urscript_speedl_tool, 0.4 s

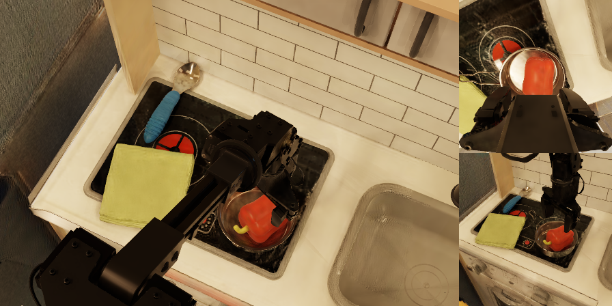R 38 781 306, 0 100 -2, 67 -2 -75, 56. Camera 865, 0 91 42, 100 0 0

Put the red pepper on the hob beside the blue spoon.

speedl(in_tool([-0.005, 0.004, 0.015, 0.00, 0.00, 0.00]), a=5)
rq_move(0)
